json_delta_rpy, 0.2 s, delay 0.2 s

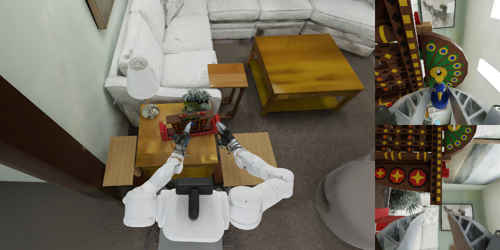R 570 -195 227, 87 49 1, -1 0 100, 37. L 554 0 254, 92 -35 20, -22 -1 98, 21. Camera -98 8 1389, 50 1 -87, 0 -100 -1

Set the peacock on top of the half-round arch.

{"left": {"position": {"x": 1.8, "y": 0.7, "z": 0.5}, "grip": 0.00}}
